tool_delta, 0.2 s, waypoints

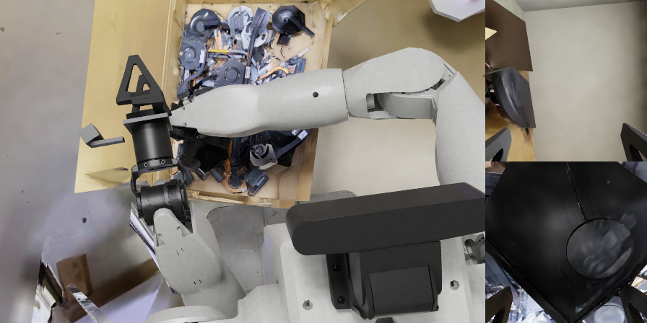R -75 1172 186, 22 97 7, -93 18 33, 89. L -162 766 211, -19 3 98, 7 -100 5, 89. Camera 1222, 0 100 9, 100 0 0

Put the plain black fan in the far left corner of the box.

R486470446498501500501 L500501499500500501500
